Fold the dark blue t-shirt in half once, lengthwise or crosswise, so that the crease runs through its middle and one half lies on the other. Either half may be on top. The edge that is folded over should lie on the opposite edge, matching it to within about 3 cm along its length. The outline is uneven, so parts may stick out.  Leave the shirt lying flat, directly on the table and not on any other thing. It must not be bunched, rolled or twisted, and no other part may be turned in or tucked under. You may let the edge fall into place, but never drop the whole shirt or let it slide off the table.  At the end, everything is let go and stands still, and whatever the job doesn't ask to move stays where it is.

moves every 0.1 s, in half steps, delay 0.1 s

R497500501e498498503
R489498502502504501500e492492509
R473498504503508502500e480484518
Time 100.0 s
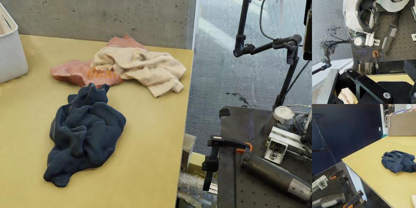C545 R564574362524596516470523407087e660497316

R454496507504512505500e465474530
R432494512506516506500e446462543
R412492515508522506500e426452556
R394494520510528507500e405446566
R377500521513532506500e382444570
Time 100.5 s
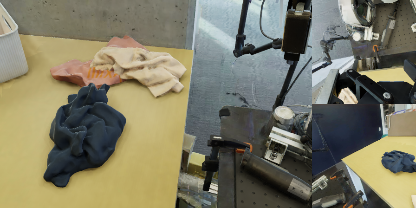C545 R556575363522596517462524411087e655494320

R362508522514536507500e364444570
R349518523517540507500e344450566
R337528523519542508500e329458560
R327540523520544509500e313468552
R320554520525546510500e303482541
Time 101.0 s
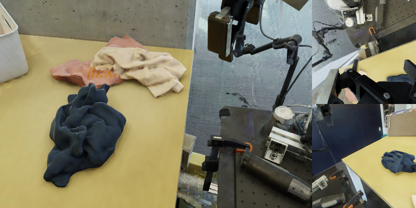C545 R533578365518596521442528424087e635486330

R315566517528548512500e296496526
R312576513532548514500e292512511
R311586508532548517500e291528494
R314594504535546519500e299544480
R317600499536542522500e305560467
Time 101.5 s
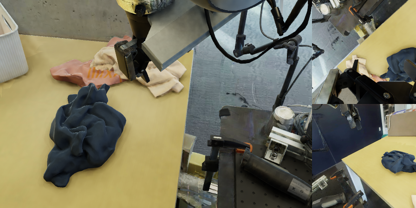C545 R503592366516594531420531448087e604486334

R323602494538538526500e318572452
R329602488539534529500e331584439
R339600485539530531500e348592431
R348596479538526533500e363598427
R359592477536522532500e380602424
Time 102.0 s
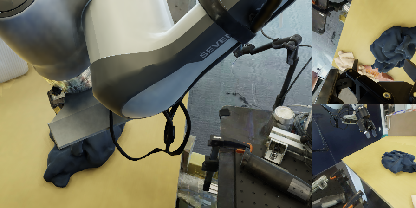C545 R475612361509588546407524473087e575497326

R369584472534518532500e396602425
R379576471531514533500e414600427
R391566472528510531500e429594433
R406556475524506528500e444584440
R421542478519504525500e456572451
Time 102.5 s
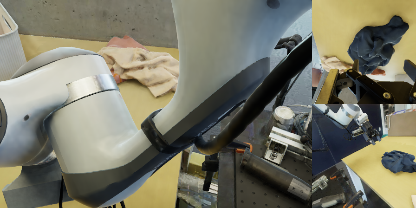C545 R457629354499580560402510485087e559512314

R435530482517502521500e468558462
R451514491512500515500e479542474
R462502499509500511500e487526484
R472492505507500507500
R478488507506500506500
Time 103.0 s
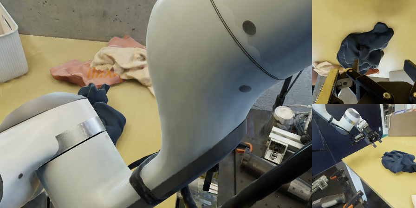C545 R449636350493576565401502487087e554521308

R482488505
R485490504
R486492503
R486492503
R486492503
R486492503
R489494502
R492496502
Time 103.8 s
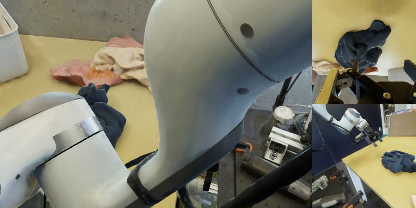C545 R448635351492575566401501487087e554521308

R496498502
hold
hold
hold
R488520507504500501488
R478542512512502501488
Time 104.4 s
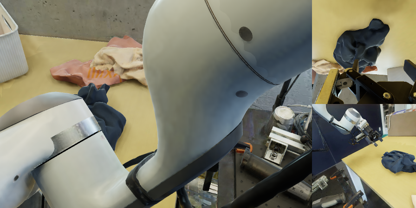C545 R447635351491574567401500487086e553523308

R468568519516502501471
R460586524521502502481
R458588527523502501481
R460582526523502501484
R465570523521504502492
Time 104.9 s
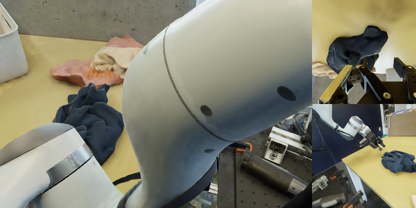C545 R443647354490568573401500487054e548534305

R471556521518504502494
R476544518516504501500
R480534515512504501500
R483526515510504500500
R489516512507504500500
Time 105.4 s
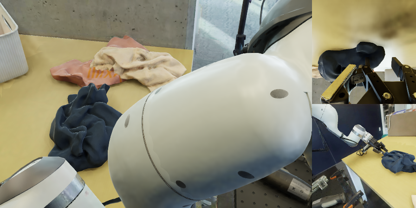C545 R439657356490560579401500487047e544549304

R494514513
R497514512
R498518513
R501524513
R501526513
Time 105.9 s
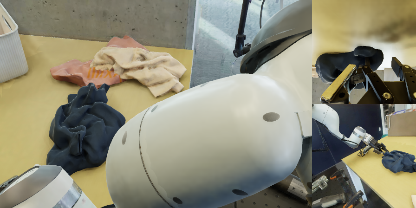C545 R437659357490558581401500488047e543553303

R501524513498502499460
R502520511498502499460
R502518511497504498460
R502518508497504498466
R503518507496504499476
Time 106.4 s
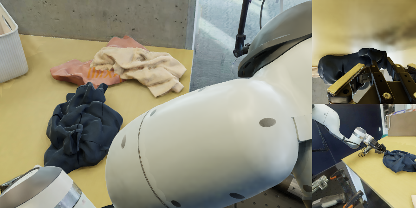C545 R436660358489557581401499487019e542555304

R512524508497504498486
R513522506495504497491
R513520506495504497491
R513520506495504497491
R513520506495504497491
R513520506495504497491
R513520506495504497491
R511518505495504497491
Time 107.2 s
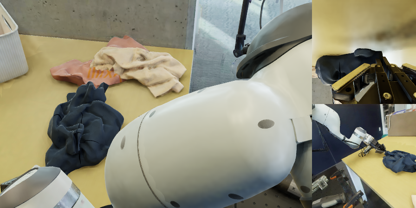C545 R436660358489557581401499487009e542555304

R511518505495504497491
R511516502
R511516502
R511516502
R511516502
R509514501
R509514501
R509514501
R509514501
R509514501
R509514501
R509514501
R509514501
R511506502486502495491
R511496502473502494491
R513486499457504492491
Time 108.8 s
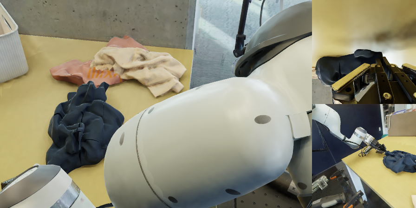C545 R436660359490558581401499488009e542554306

R513478495445504492491
R516466487438506492491
R520458477436506491491
R525448471435508492491
R526438465435510492491
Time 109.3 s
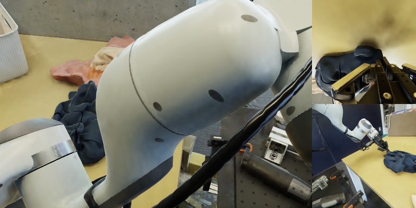C545 R435657361495579562400498495009e541544317

R528426466437510493491
R529416469438510495491
R533412476440510496491
R538410480442510497491
R541412486441510498491
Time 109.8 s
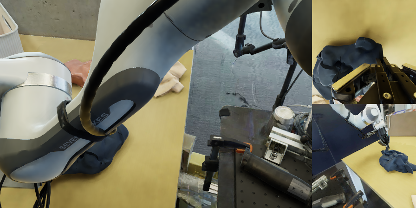C545 R435647359500596529400498505009e544533331

R543414493442510500491
R545420501441510501491
R546426507443510502491
R547438513442508504491
R548446518443508505491
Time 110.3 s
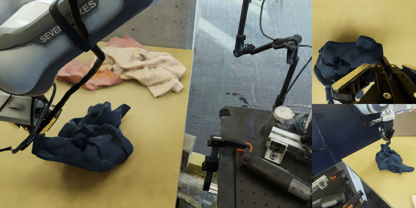C545 R438635363498600494401499516009e549525346

R546458524444508508491
R548466530443506510491
R545480533444506511491
R545488537444504511491
R538504540445504514491
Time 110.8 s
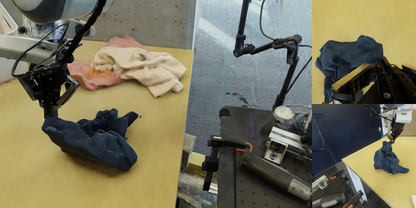C545 R444630373490592461403500525009e555524361

R532516541444502515491
R524532543444500515491
R517542543446498516491
R505536525459498514491
R496540517464496514491
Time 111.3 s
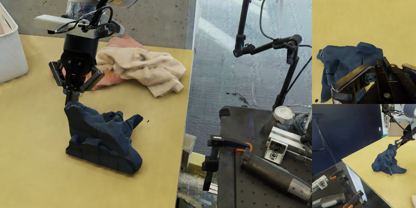C545 R452634385481574435404501529009e559532376

R491534506468496512491
R488528504471494511491
R488524504473494511491
R488520504476496510491
R489514502479496510491
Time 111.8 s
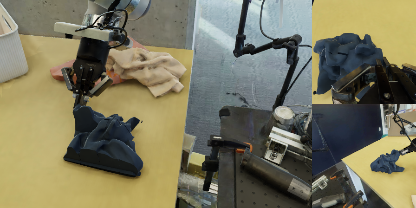C545 R454642390478560423404502529009e559547385

R488510499482496509491
R487506498484496509491
R488506497484496509491
R488506497486496507491
R489504495487496508491
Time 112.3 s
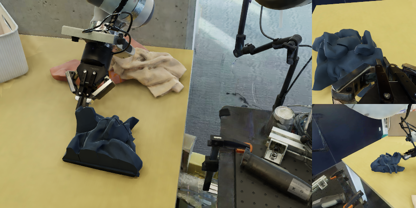C545 R454646392476552418404502529009e560557388

R490500493491496506491
R490494490494496506491
R491492489497496505491
R490490486
R491490484
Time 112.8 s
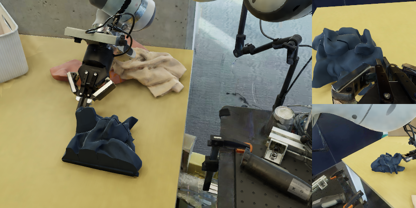C545 R454647393475548416404501529009e560563388

R493492486
R493492486
R493492486
R493492486
R493492486
R495494487
R495496489
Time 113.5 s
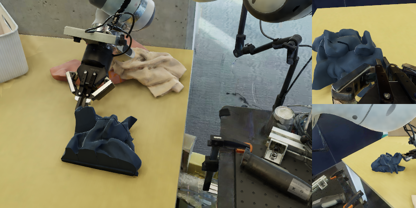C545 R453646392475547415404500528009e559564388

R497500493
hold
hold
hold
hold
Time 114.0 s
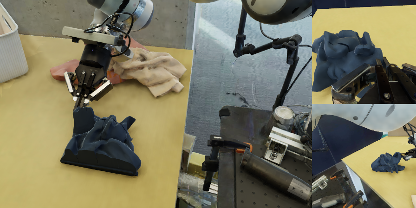C545 R452646391475547415404500528009e559564388

hold
hold
hold
hold
hold
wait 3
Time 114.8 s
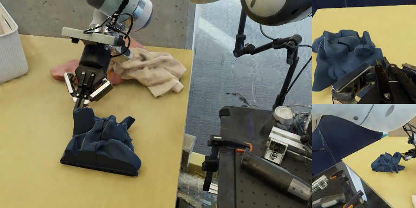C545 R452646391476547415404500527009e559564387

hold
R503498499500500500526
R503498499500500500526
R502498501500500500525
R502500501500500500515
R502500501500500500506
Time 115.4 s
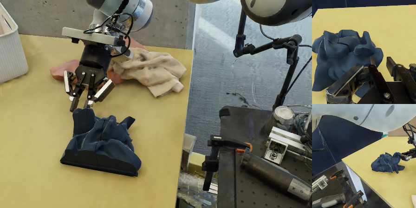C545 R452646391476547415404500527032e559564387

hold
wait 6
R508490517
R514480533
R525466553509500497500
R533454566519500493500
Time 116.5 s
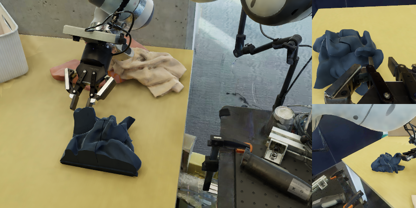C545 R453645393476547415404500527035e559563388

R542434562532500488509
R549414552544498484509
R556394531552498480540
R561382513556500478540
R562378494558500474540
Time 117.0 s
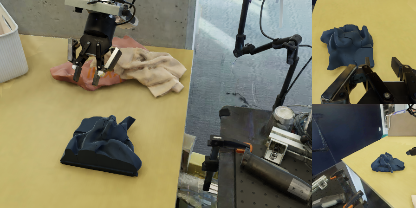C545 R456632406477563426404496527052e562548387

R563378485560502473530
R557420480543504479521
R550460480528504483511
R543498486515506488500
R538522494508506491500
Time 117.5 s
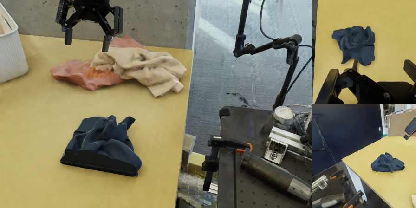C545 R461611405483582445403497525087e566522376

R528526497506504492500
R522518496504504493500
R515508496506502494500
R512506496505502496500
R512504496505502496500
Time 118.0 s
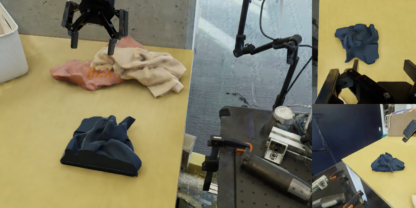C545 R463614405484582446404499526087e567520375

R512504496505502496500
R512504496505502496500
R512504496505502496500
R512504496505502496500
R511504495505502496500
R509502494
R504500493
R502498494
R499500494
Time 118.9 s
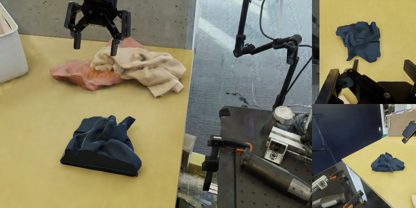C545 R465614405485584447404500527087e567519375

R499500494
R499500494
R498500496
R498500496
R498500496
R498500496
R498500496
R498500496
R498498496
R498498496
hold
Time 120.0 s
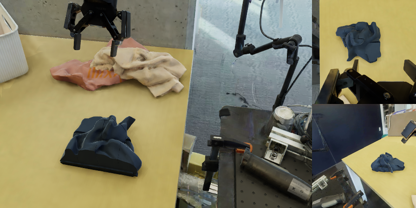C545 R465614404486584448404500527087e567518374

hold
hold
hold
hold
hold
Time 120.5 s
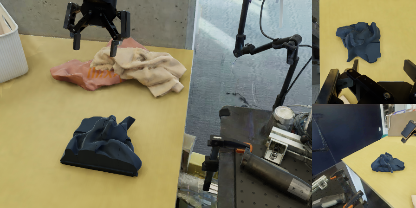C545 R465614404486584448404500527087e567518374

hold
hold
hold
hold
hold
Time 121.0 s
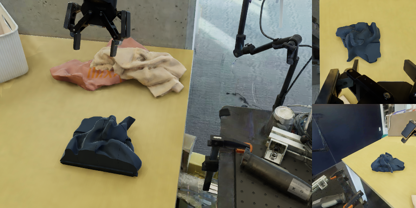C545 R465614404485584448404500527087e568518375

hold
hold
hold
hold
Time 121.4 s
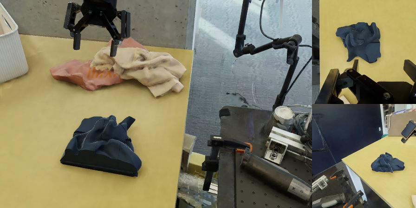C545 R465614404485584448404500527087e568518375

hold
hold
hold
hold
hold
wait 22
done
